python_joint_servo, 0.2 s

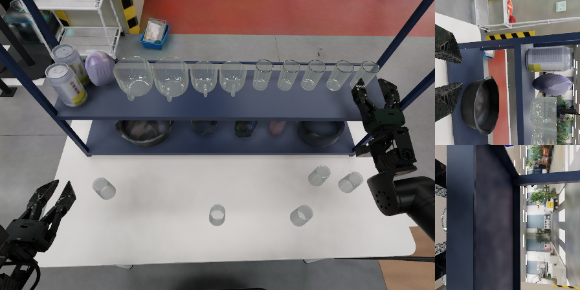R joints -34 -61 50 -76 112 30 10, 670 -466 312, 99 -2 12, 2 100 0, 56. L joints 37 16 34 -133 28 22 -21, 401 390 205, 96 -13 -26, -14 -99 0, 28. Camera 148 16 849, 49 -5 -87, -3 -100 3
right.servo_j([-0.596, -1.065, 0.878, -1.319, 1.963, 0.528, 0.178])
right.gripper.move(0.056)
left.servo_j([0.651, 0.278, 0.591, -2.328, 0.486, 0.387, -0.362])
left.gripper.move(0.028)

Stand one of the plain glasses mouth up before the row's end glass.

right.servo_j([-0.398, -1.174, 0.883, -1.457, 1.971, 0.767, 0.254])
left.gripper.move(0.030)
